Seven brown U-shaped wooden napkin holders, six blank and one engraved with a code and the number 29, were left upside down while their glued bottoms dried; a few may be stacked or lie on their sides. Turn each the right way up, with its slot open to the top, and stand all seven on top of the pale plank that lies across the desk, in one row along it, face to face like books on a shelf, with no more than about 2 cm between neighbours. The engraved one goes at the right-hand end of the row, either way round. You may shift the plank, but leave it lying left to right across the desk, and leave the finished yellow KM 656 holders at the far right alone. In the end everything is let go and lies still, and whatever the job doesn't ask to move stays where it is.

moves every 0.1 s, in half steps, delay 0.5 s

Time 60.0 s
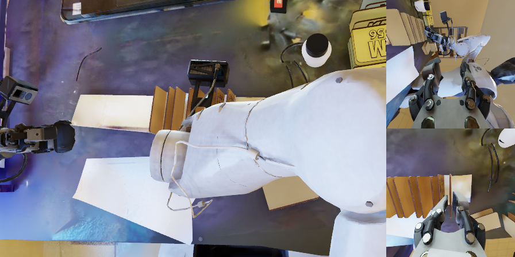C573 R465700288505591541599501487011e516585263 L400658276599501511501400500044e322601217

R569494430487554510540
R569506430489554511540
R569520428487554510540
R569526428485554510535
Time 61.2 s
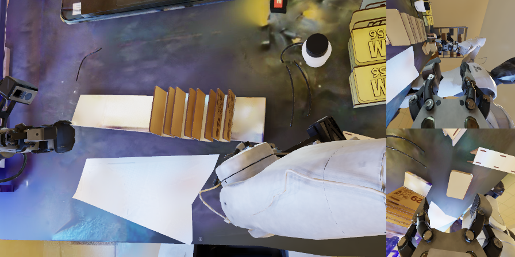C573 R495696257511599509542504410102e544578251 L400658276599501511501400500044e322601217

hold
hold
hold
hold
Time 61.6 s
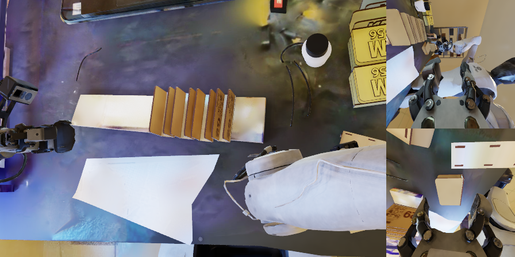C573 R498705252508600503525500403103e550587252 L400658276599501511501400500044e322601217

R498520504
R498540504
R500550498
R503552494
R503540494e497538512
R503528494e499530506
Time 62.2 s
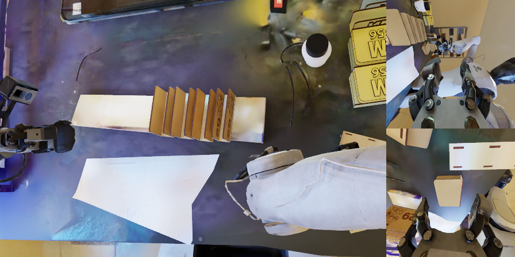C573 R498707253508600502525500403103e551589252 L400658276599501511501400500044e322601217

R498514498498502500471
R498504500498502500471
R498500500500500500481
R500500500500500500494
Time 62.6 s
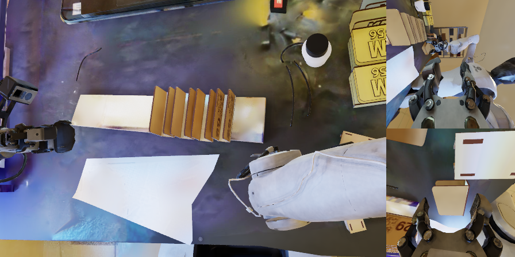C573 R498716253508600503525501403103e548595256 L400658276599501511501400500044e322601217

R500500500500500500494
R500500498500500500494
R498472500502496504460 L522502501499506510472
R496446502505494509490 L546504503497510522472
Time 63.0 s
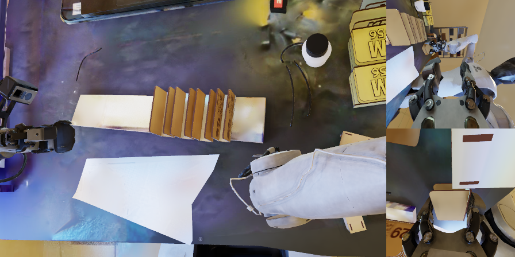C573 R498718253508600502524500403080e548598256 L400658276599501511501400500044e322601217

R472412519513482528490 L578498505500516534482
R446392530519470543490 L594498503499520542500
R424394547523470547490e581480413 L604494502499522544500
R411408554522472549490e560508435 L604496502499524546500
R400416559522472549490 L602496502501524546500
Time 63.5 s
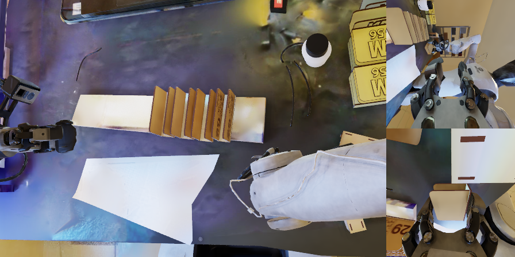C573 R498715253506600503526501403080e551596254 L402660276599507509507400502026e323600219

R400420559523470547490 L602498504501524546500
R409428558521472543490 L595498501499522542500
R420436549517476540490e505526505 L586498504501520538500
R443452536513482530490e503524506 L562500505500516530500
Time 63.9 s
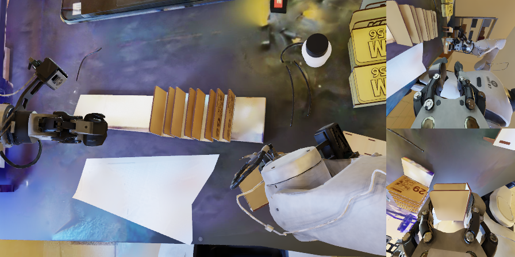C573 R485695259475596513543523412080e563589241 L421661278593538496538407502016e329591227

R463464526508488519490 L544498505502512520500
R482482514503494508490 L520500504501504510500
R495494505 L508498501
hold
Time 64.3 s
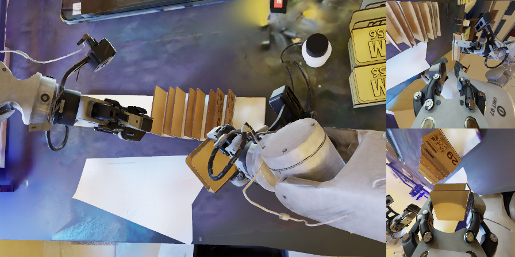C573 R465680270442580517548550428080e567590237 L441662279574565482565424496016e345579243

hold
hold
L506510481
L513520461500502500500
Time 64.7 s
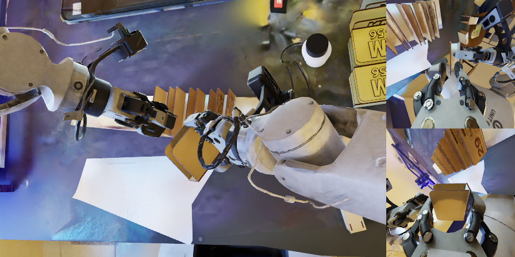C573 R458674274432571516547559435080e567593238 L449662279564573478574433492016e356574249

L515526456
L514528465
L511522475
L508514483
L503508490498500500484
L501504494498500500484
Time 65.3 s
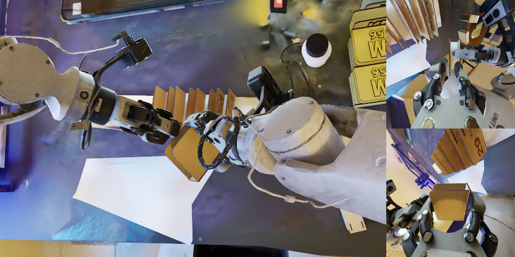C573 R458674274432571515547559435080e567593238 L451664275564573478574433491016e356574249

L500502496500500500494
hold
hold
hold
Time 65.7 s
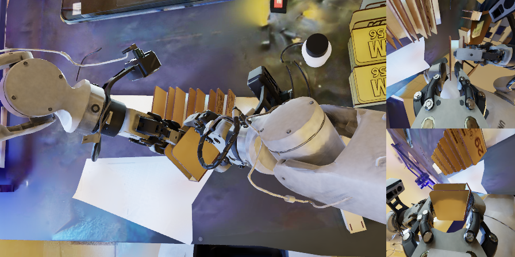C573 R458674274432571515547559435080e567593238 L453667272564573478574433491011e357575250

R498500500500500502532
R498500500500500502532
R500500500500500500527
R502502500500500498509
hold
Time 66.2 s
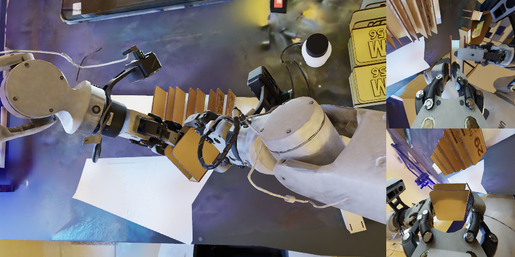C573 R458674274432571515547559435080e567593238 L452668271564573478574433492003e357576250

hold
hold
hold
R514484498 L483514504
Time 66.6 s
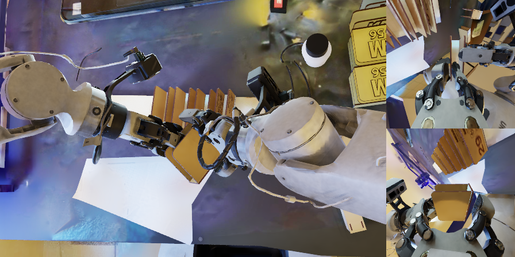C573 R458673274431571515547559435110e567593238 L453668271564573477574433492003e357576250

R531468494 L469526508
R567454482499482490500 L428528516514492516497
R595450467499460478500 L397522522529488530497
R608466471501456472460 L390508523534488532497
R613490467502456470460 L392506527532488532497
R612512459498454470460 L394504532532488532497e460478447
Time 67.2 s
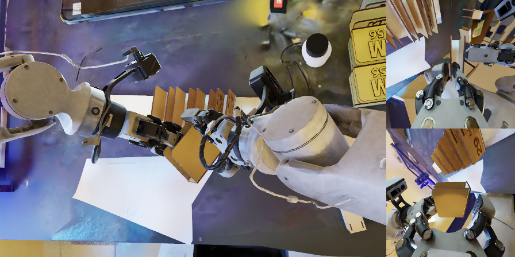C573 R460672273432572515548559435111e569592235 L451669271564573478573433491003e356575249

R608524454497454471471 L393506536534488532497e463486451
R606540452498454470483e502486484 L401514541533488530497
R602550452498454470494 L404524547532488532497
R594564451496452469500 L463552540532488534497
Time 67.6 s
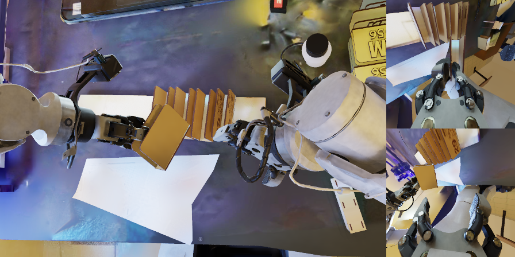C573 R480665265444583495574547452090e575590224 L431674277549587499586452485003e349570241

R589574448494452467500 L521576525530488534497
R568584456494456469500 L555582494516498520497e563568596
R546588465493458473500 L558574485505502509497
R525570477494474483500 L539552493
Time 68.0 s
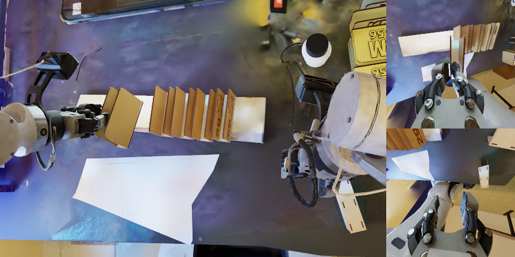C573 R502671256469593479595528483053e576588220 L409677286526593526596478484003e345568235

R508550485495490493500e485522539 L527536493
R500524496 L510516497e523502513
R498508496 L504506498e515492506
hold
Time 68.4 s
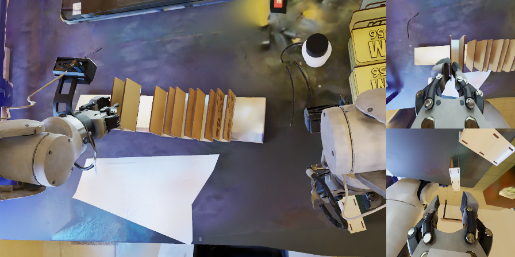C573 R518687248499596472599506516052e571584226 L411690292505589545599500489003e354575248

hold
hold
hold
hold
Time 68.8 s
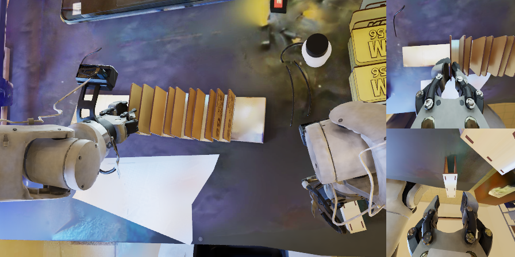C573 R520695246507595470597501524052e567585234 L416696291505589545599500489003e359580254

hold
R502520500500500498500 L506510501
R504538498 L512520503
R503548494 L510520499
R500550496 L504514498e519498508
R500538496 L502510498e519492506
R500526496 L498506500
R500512498500498500460 L500502500500500500514
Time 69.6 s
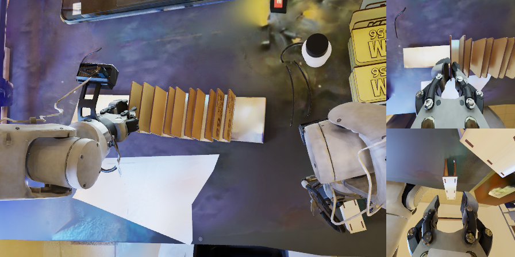C573 R520698246507595470597500524052e567587235 L416697291504589545599501489003e361580255

R500504498500498500460 L500502498498500500510
R498500500500498500460 L500502498498500500507
R498500500500500500472
R498500498500500500472
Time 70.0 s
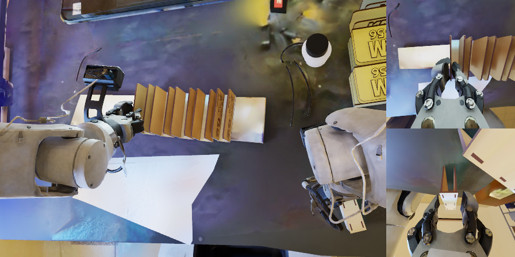C573 R520706246507595470597500524052e566591239 L417700291504589545599501489003e364581256

R500500498500500500472
R500478500500500504490 L500478500
R498454500499502510490 L500454500
R481426510498508530490 L506438499496502479500
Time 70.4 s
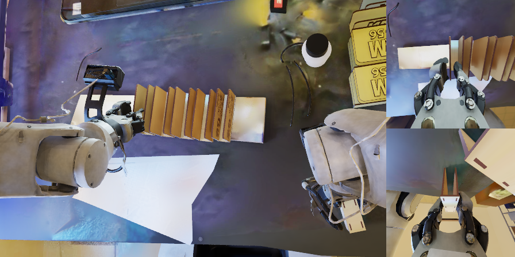C573 R520707246508595470597500524029e566592240 L417700291504589544599501489012e364581256

R464410518500512550490 L513432495493506459500e425454435
R442414533501516559490e560546398 L511438491488506448500e410474427
R427426540499516558490e540556436 L518446486487506444500
R418440547499514558490 L522456483485506444500
R414448544499514556490 L526460481485506442500
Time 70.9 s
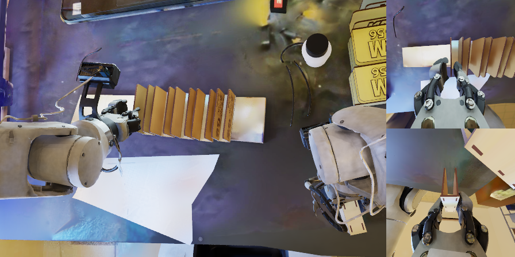C573 R519701245501595469597507524029e569590234 L418695291507590543599498488012e361577253

R414456544497514556490 L528464481485506442500
R412460542497514556490 L529470477485506444500
R412468542496512554490e490526537 L531472476485506444500
R411468540496512554490e484532546 L535470476485506442500e476566497
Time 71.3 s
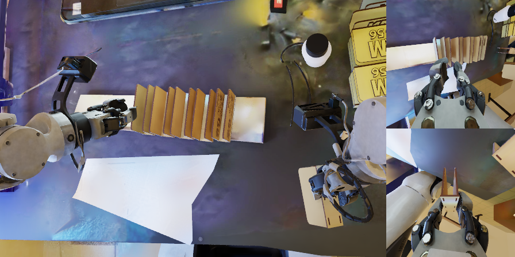C573 R506684251459586469587547515029e578596219 L423682288544583533590459484012e345574240

R411468540495512556490 L535472476483506442500e487566509
R411466536495512556490 L533472476483508442500
R420470533496510550490 L531476477486508448500
R428470528495508546490 L529480479487508454500
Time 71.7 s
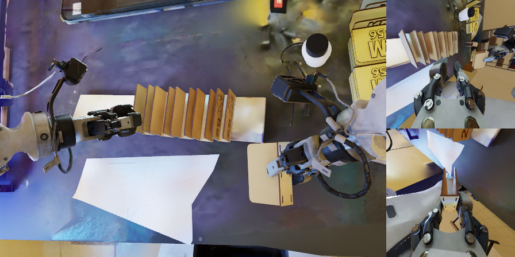C573 R487674260424560474560579507029e577600222 L430673283578559521563424485012e335583234

R447478522496506534490 L520486484490506467500
R464486514497504522490e483536520 L513492490493504477500
R483492508499502510490e495524505 L509494495495502489500
R494498503 L504500498
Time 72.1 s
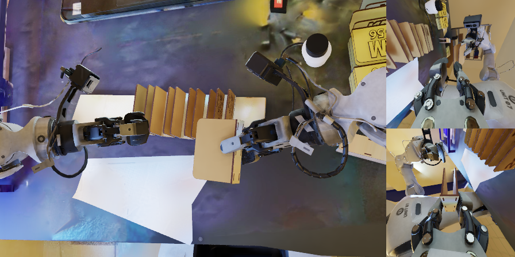C573 R468665269404523481523597502029e573606233 L437665278597522511523403492012e333595236

hold
hold
hold
hold
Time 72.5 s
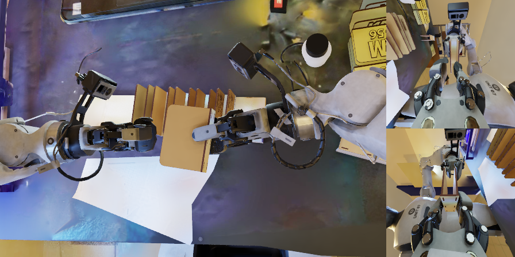C573 R459660273401501485501600500029e568613240 L440662275600501507501400498012e336602240

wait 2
L520500498
L543500497
L548498490
L542500489
L529500493
L519500494
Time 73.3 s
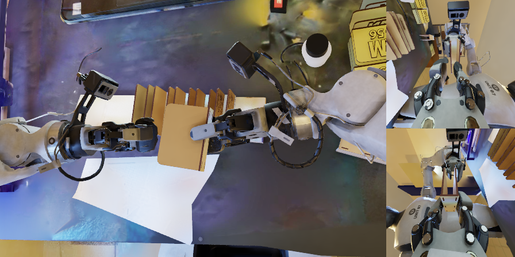C573 R458660273401500485500600500029e568614240 L441662276600501507501400498012e336603241

L508500497498500500487
L502502496498500500487
hold
hold
